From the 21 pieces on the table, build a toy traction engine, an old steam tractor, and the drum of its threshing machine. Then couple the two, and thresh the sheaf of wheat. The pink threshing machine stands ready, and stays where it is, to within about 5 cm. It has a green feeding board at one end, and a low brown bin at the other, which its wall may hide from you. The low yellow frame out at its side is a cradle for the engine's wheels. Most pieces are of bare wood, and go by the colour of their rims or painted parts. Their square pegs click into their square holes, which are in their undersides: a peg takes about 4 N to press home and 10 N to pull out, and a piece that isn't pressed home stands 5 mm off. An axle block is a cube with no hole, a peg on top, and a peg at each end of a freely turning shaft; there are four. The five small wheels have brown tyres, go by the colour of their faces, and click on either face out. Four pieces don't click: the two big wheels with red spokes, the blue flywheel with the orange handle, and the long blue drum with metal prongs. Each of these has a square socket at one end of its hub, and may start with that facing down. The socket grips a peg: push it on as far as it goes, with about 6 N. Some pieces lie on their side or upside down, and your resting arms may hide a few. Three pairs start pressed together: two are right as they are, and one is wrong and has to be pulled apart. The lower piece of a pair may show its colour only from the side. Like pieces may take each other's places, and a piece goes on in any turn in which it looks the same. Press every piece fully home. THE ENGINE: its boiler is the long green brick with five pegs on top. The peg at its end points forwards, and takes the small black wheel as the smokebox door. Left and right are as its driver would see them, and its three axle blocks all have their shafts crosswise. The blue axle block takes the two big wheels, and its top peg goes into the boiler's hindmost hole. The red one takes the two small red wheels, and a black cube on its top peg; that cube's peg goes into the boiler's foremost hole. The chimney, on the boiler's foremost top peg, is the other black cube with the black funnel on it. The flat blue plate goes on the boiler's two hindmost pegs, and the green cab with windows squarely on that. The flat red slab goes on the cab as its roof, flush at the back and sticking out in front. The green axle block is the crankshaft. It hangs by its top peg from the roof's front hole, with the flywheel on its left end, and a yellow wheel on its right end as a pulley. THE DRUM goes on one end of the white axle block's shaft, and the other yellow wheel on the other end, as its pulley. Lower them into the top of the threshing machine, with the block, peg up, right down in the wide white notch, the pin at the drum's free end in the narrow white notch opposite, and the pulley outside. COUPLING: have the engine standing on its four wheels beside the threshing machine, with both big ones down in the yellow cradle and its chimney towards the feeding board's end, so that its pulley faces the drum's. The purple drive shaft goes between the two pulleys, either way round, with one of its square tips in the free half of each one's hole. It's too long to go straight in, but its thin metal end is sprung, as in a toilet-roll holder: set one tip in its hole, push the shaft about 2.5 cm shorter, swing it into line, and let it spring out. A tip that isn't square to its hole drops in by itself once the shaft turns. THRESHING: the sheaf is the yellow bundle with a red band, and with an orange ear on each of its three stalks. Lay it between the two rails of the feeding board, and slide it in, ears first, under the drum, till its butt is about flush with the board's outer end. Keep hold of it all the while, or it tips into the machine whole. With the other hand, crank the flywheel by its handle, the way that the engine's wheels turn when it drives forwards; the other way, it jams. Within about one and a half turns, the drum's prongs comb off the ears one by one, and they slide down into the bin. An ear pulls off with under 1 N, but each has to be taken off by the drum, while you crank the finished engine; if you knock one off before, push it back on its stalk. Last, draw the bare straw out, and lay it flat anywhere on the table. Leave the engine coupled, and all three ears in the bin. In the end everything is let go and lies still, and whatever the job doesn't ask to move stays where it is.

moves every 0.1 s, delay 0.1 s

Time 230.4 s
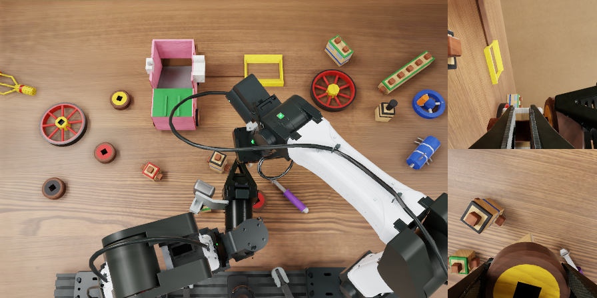C571 R511694316483597517597514518051 L506697315500508600511401508013

R506522488491500495490 L505475503504498486490
R505521487491503491490 L505474503504498486490
R505521489490503493490 L505474503504498486490
R505521490489502495490 L505474503504498486490
R504520490492497496490 L505474503505498486490
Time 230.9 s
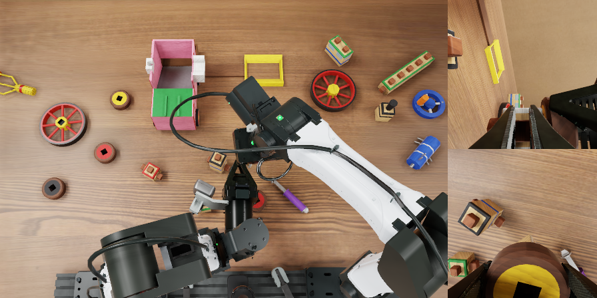C571 R511694315483597518598514516051 L506697315500508600512401508012

R503519490496494496490 L505474503505498486490
R505521489494496495490 L505475503504498487490
R506524488490499495490 L504478503504498488490
R505523491491500495490 L503486502502498491490
R503520495492500496490 L502492501502499494490
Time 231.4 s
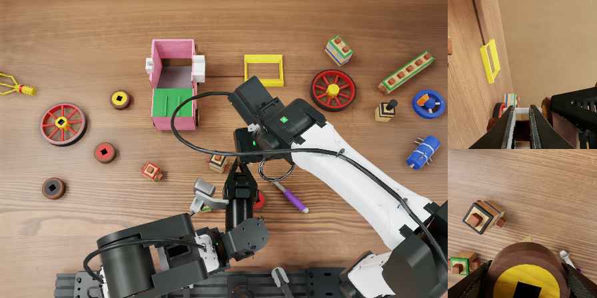C571 R511692316482596520597515519051 L506695315500507600509401507012

R503519495493500496490 L502497500501500496490
R503518496494500496490 L502500500500500498490
R503519497494501496490 L502503499
R503516497494501496490 L502505499499501500490
R503514498495501497490 L501508498498501502490
R502511500496501498490 L500511498498502503490
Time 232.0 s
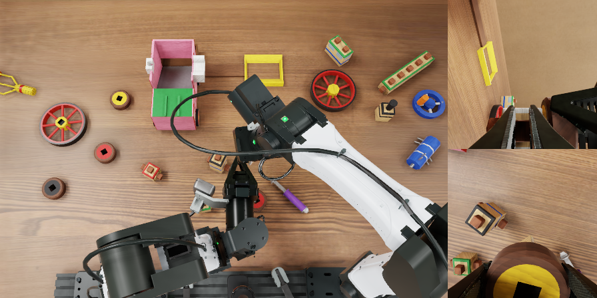C571 R511691316481596521597515519051 L506694315499506600509401506012

R502511500496501498490 L500511498498502503490
R502511499496501498490 L500511498498502504490
R502512499496501497490 L500511498498502504490
R502512499496501497490 L500511498498502503490
R502511499496501498490 L500511498498502503490
R502511499496501498490 L500511498498502504490
R502512499496501498490 L500511498498502503490
R502512499496501498490 L500511498498502503490
R502512499496501498490 L500511498498502503490
R502512499496501498490 L500510498498502503490
R502512499496501498490 L500510498498502503490
R501511499496500498490 L499509498499502503490
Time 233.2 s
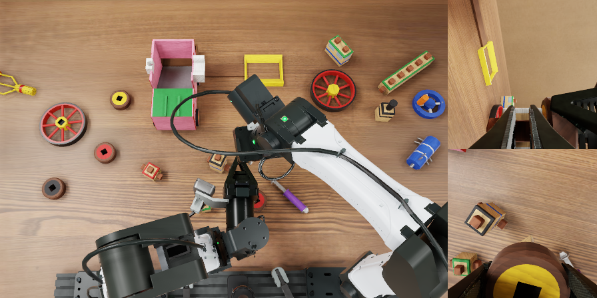C571 R511691316482596521597514519051 L506694315499507600508401507012

R501509498497500498490 L499508499499501504490
R501508498497500498490 L498507499499501504490
R501507499497500499490 L498505499499501504490
R501506499 L498505499499501504490
R500505499 L498504499499501504490
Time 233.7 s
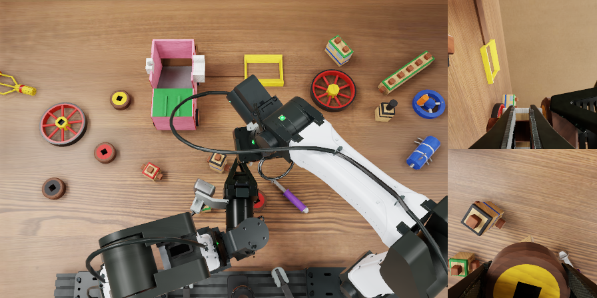C571 R511693316483597520597514518051 L506696315500507600508401507012

R501505499 L499503499499500504490
R501503500 L499502500500500503490
hold
hold
hold
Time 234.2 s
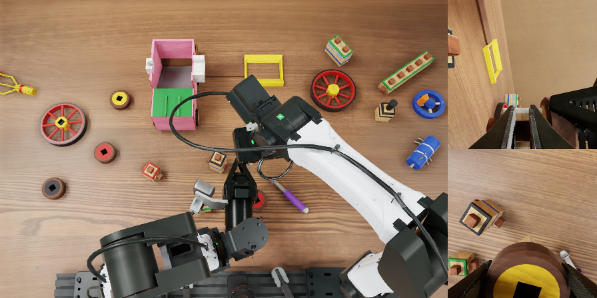C571 R511694316483597518597514518051 L506697315500508600509401508012

hold
R500500500500500499523
R500500500500500499523
R500500501501500500519
R499494501 L499503499499500503490
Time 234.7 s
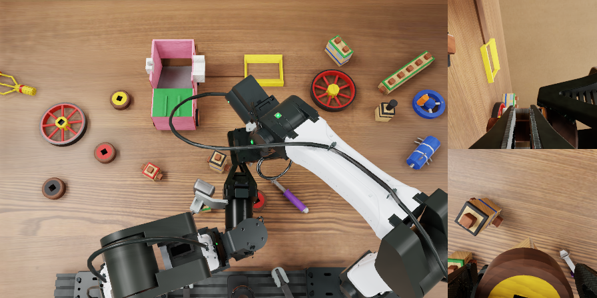C571 R511695316484597516598513518072 L506696315501507600508401507012

R500494500 L499503499499499503490
R499494500 L499502500
R500485500
R501477500
R500467501503500503500
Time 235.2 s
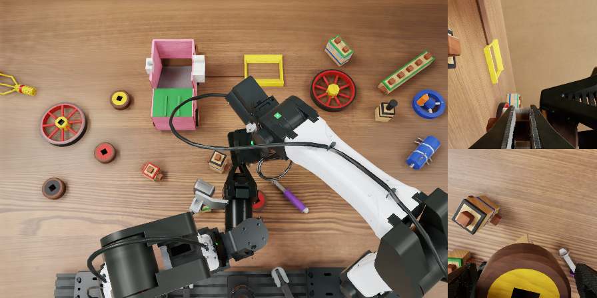C571 R512696315485598514598512517073 L506697315501508600511401508012

R498458506505500504500 L500498500
R508459516508504507500
R520465524511508508500
R526473524510509507500
R530482521510509506484
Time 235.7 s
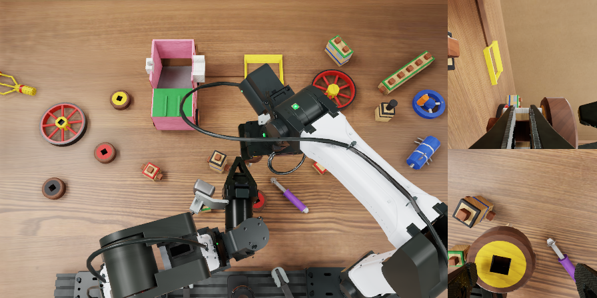C571 R518687317485597517598513511073 L506696315499508600511401508012

R533491520510509505484
R538496518509510504493
R525495512507507503500
R524496510507506503500 L509495511498502501490
R528497511509507503500 L517489522496502503490
